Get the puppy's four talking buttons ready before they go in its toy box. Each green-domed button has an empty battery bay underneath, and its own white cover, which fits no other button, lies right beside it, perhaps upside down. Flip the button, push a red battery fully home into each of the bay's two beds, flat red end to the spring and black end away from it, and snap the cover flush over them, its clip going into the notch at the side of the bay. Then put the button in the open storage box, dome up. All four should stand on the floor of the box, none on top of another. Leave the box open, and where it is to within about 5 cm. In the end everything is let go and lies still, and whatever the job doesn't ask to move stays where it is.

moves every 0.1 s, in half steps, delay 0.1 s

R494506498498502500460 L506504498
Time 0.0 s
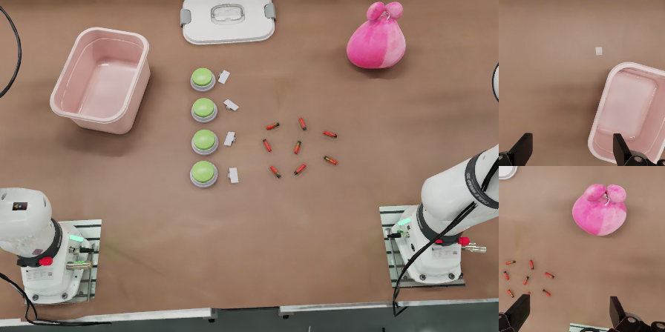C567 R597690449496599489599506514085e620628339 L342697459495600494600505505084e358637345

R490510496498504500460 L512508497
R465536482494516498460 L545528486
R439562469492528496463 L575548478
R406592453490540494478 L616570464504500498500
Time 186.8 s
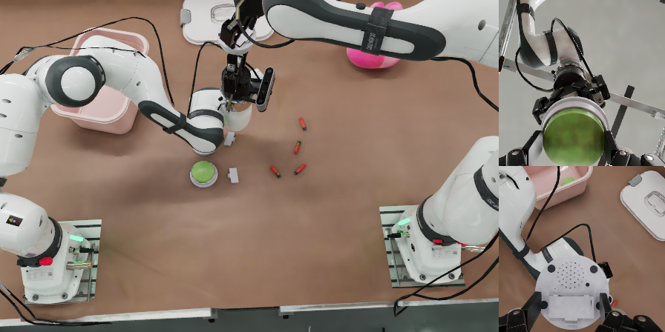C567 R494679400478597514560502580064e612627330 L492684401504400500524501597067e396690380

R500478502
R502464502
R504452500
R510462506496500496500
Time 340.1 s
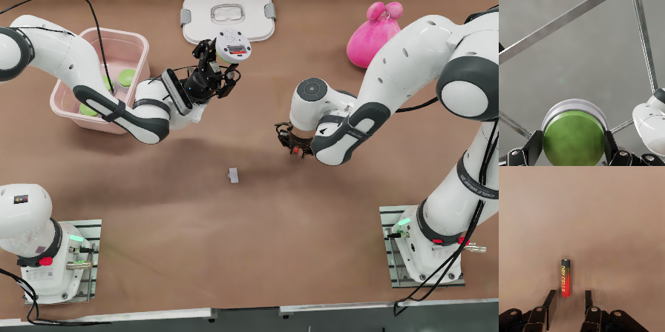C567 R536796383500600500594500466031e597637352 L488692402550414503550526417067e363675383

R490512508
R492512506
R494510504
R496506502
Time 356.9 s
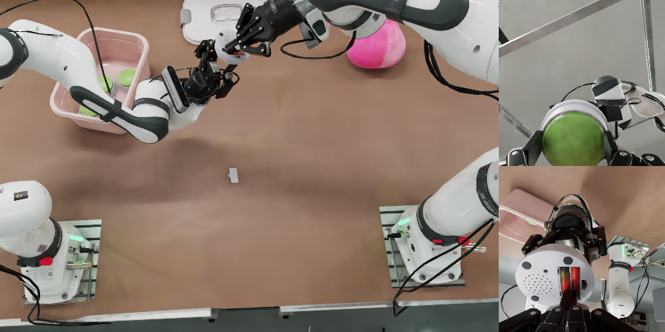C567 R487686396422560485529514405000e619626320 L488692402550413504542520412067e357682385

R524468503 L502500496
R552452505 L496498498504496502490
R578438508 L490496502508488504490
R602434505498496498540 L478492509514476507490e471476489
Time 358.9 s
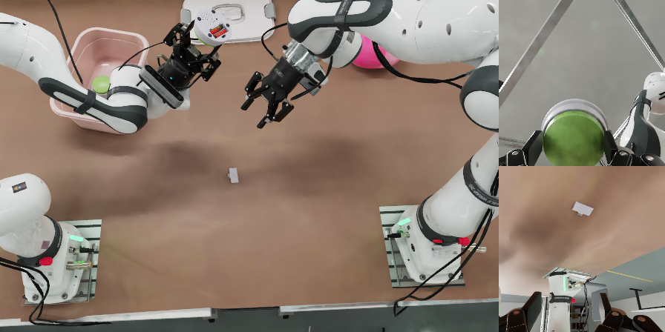C567 R498743381441564450559492420064e604631342 L477680405554416504572544447067e346667377

R480576459527524437500
R483570469527528443500
R494552490522524457500
R496564496526528453500
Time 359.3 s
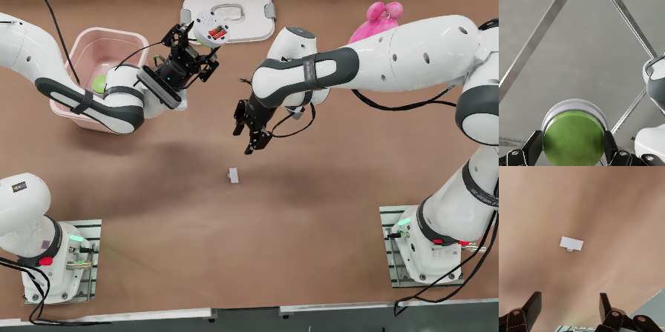C567 R493758371464587467545486412064e598633339 L477681404557418504571547448067e346665375

R492554496524526461500
R483564487528528457500
R478554491526526463500
R472576495530528463500
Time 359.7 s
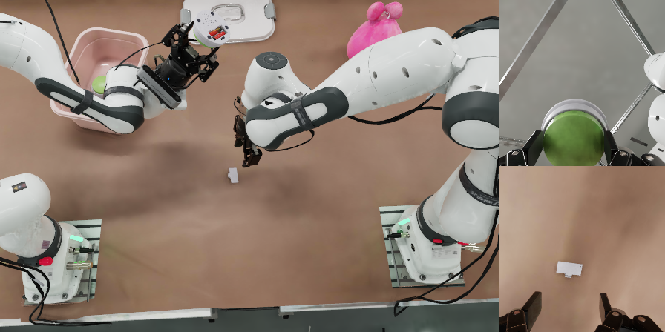C567 R492770367481597482532488406064e591635340 L477681404557418504571546447067e346664375

R468600500532530463500
R473592513527524471500
R477576521519518481500 L500498504
R482538533512512491500 L500498504
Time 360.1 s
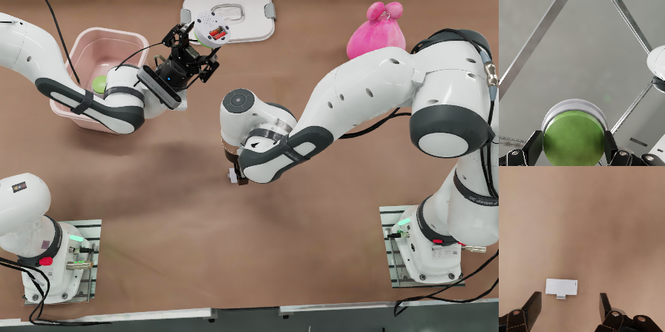C567 R490785361497600495520495402064e579641339 L477681404557418504571546447067e346664375

R490506542510508496500 L500498504
R494482544510506498500 L500498504
R496472538510506500500 L500498504
R496472532508506500500 L498498504
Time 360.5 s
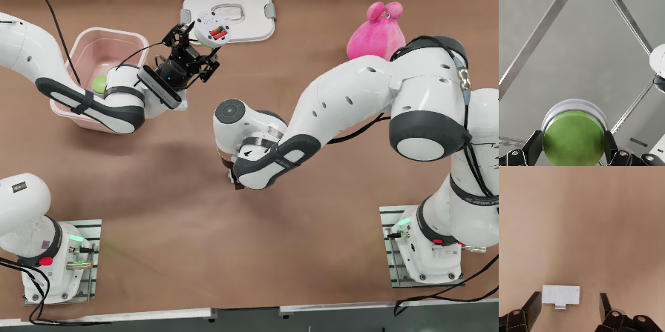C567 R488791362500600496518496402064e574646340 L477681404557418504571546447067e347664375

R499472528508506498500
R501476522506504498500
R505480514
R508486504
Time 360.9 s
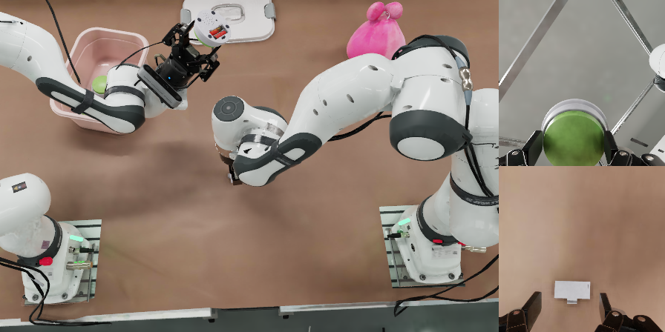C567 R487789365499600500516500401064e574645340 L477681405556417504571546447067e347665375

R508492500
R506498496
R504502496
R502504496
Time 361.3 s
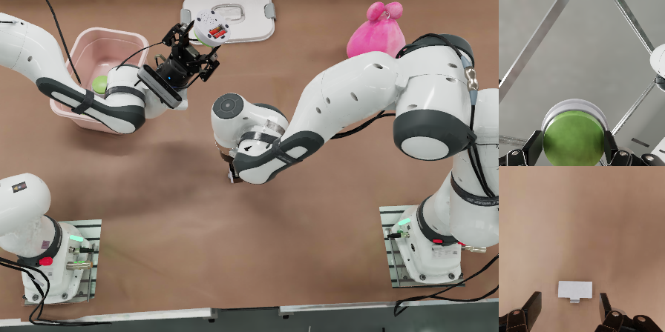C567 R488787366500600500515500401064e575645340 L477681405556417504571545447067e346665376

R502504498
R502504498
R502504500
R502504500
R502504500
R502504500
R502504500
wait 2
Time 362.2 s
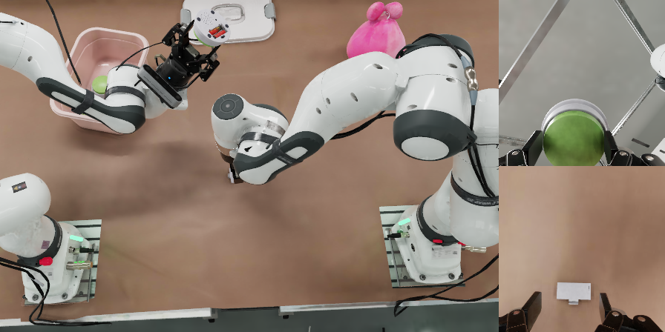C567 R488787366501600500516500401064e575645340 L477681405556417504571545447067e346665376

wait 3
R496512500
R496524500
R494544498
R492560498
R492558498e461530488
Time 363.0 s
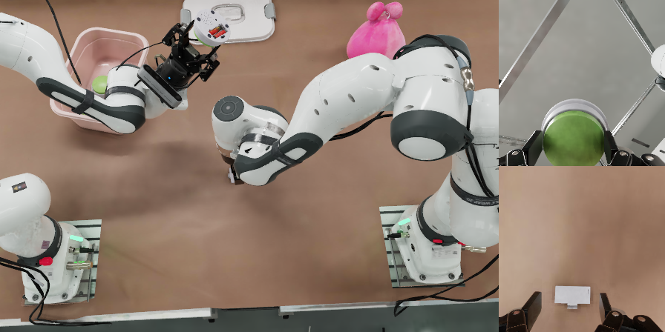C567 R489790365501600500516500401064e574646340 L477681405556417504571545447067e346665376

R492548500e465526482
R488532499
R484520495
R482508497
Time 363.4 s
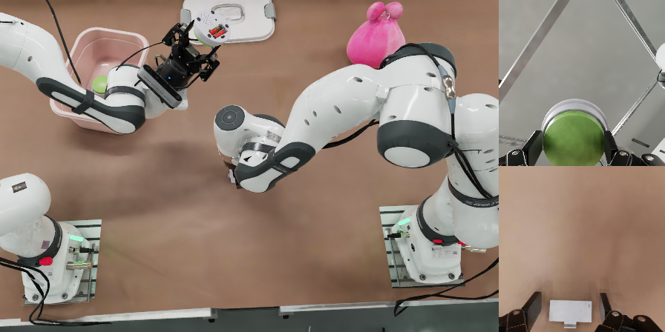C567 R490797365502600501516501401064e570649338 L477681405556417504571545447067e346665376

R484504501
R484502501
R484502501
R482502499
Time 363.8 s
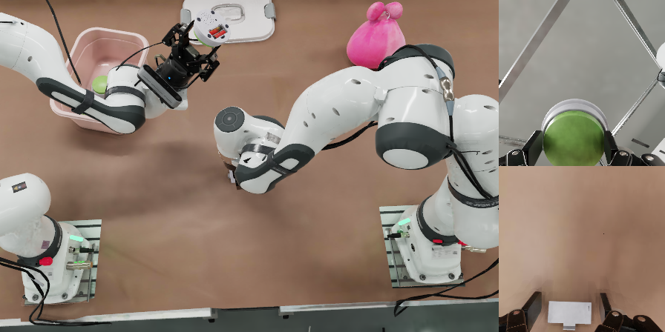C567 R490798365502600502516501401064e569649338 L477681405556417504571545447067e346665376

R482502497
R484502499
R488504499
R492504500
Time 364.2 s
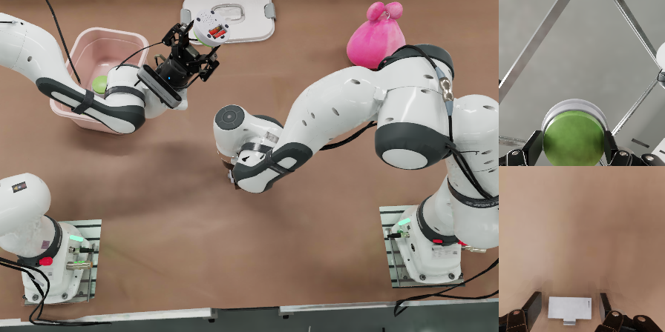C567 R488798365500600500516500401064e569650338 L477681405556417504571545447067e346665376

R496504500
hold
hold
hold
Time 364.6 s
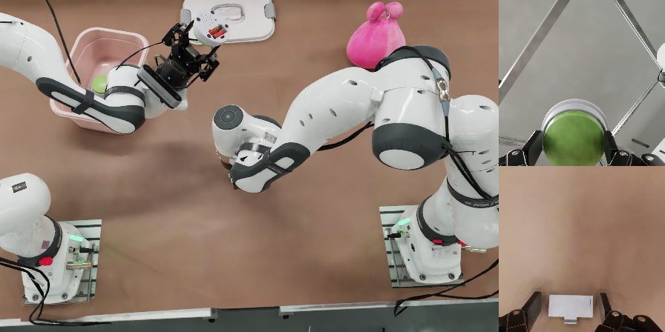C567 R488798365500600500516500401064e568650338 L477681405556417504571545447067e346665376

hold
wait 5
R502498500500502500460
R502498500500502500460
R502498500500502500460
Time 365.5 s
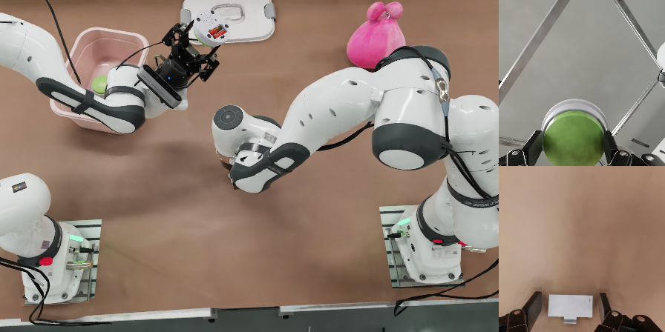C567 R487798365500600500516500401056e568650338 L477681405556417504571545447067e346665376

R504500498500502500460
R504502496500500500460e495500482
R504502496500500500460e495500478
R506492498
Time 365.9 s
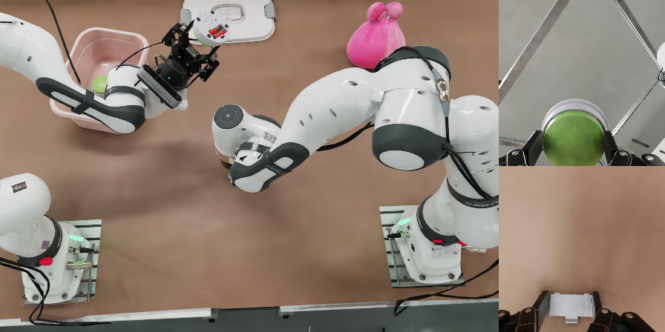C567 R487798365500600500515500401048e568650338 L477681405556417504571545447067e346665376

R506484498
R508448500
R510412502
R518380497498492500490
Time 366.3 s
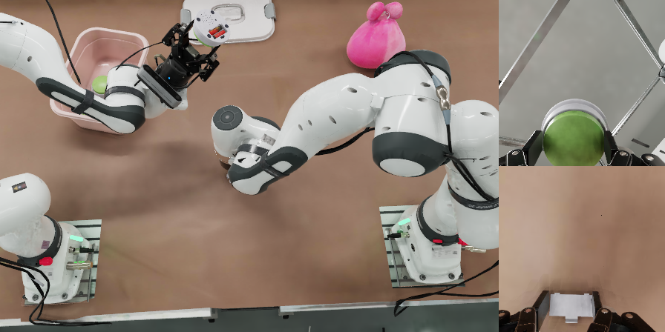C567 R486796365499600501515501401048e569649335 L477681405556417504571545447067e346665376

R529360489496484500490
R549344482494456504490
R569338481494432506490
R589320482494408510490 L502502502
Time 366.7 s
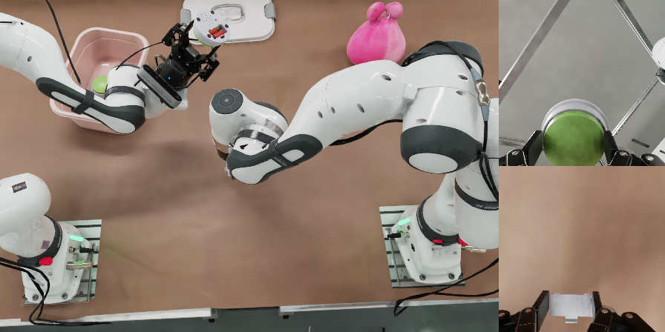C567 R486778364497600498527499404048e579641333 L477681405556417504571545447067e346665376

R601304481493392514490 L502502506
R605292479495382520490 L509500520508490492490
R603286477497378524490 L518500537513482487490
R597290481501376526490 L542498542526458469490
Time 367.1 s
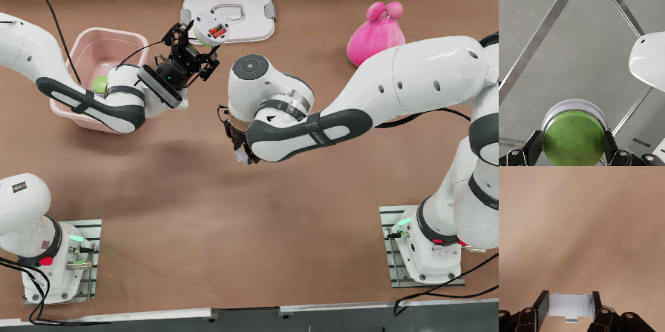C567 R497750362493599492574500433048e601630330 L477680405555417503573546450067e348666376

R593296488503376526490 L564500541532440454490
R578306506509376528490 L587506514535420438490
R565314519513378529490 L604520493532406427490
R546322536519378529490 L600532467521410429490
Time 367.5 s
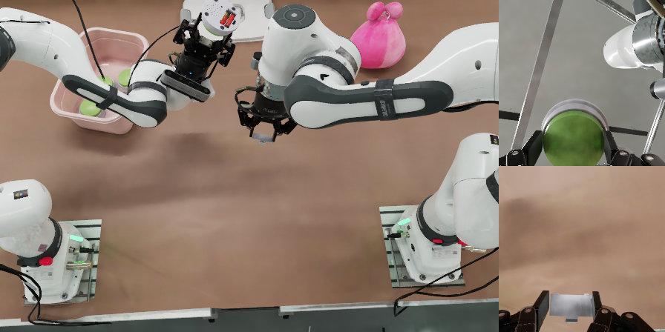C567 R508720361485598487599514492048e626627326 L484675407539408498591539484067e360675382

R532324552525378527490 L591542450511416434490
R516328575533380526490 L560544457502440452490
R508334592539380522490 L534542468500460468490
R499338608545382520490 L510534490499478484490
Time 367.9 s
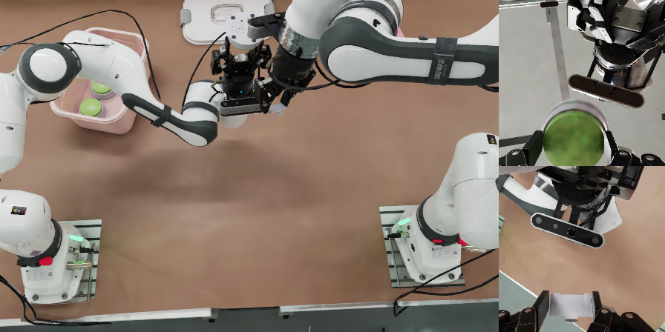C567 R513694367476596484579528554048e638628327 L498676396510401499597510523067e384694385

R492340616547382518490 L496528508498488492490
R488344620551386516490e439494521 L491524514498494496490
R484348621553388513490e421492520 L491524512496496496490
R473390611550408506490 L496526506
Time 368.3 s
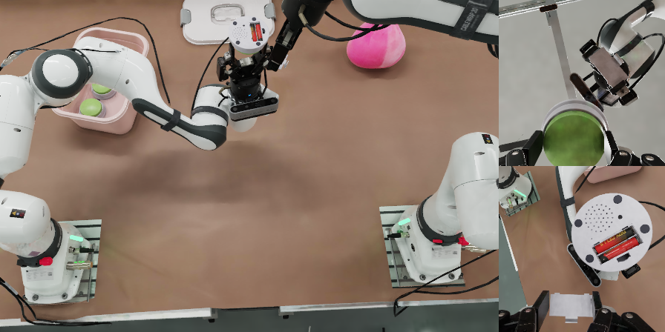C567 R513670381469594488527521594048e637628331 L499676395506400499595505529067e388698385

R463428596542424502490 L498526502
R453488570530452497490 L498526502
R448528548520472495490 L500522502
R447554529512488495490 L502516502
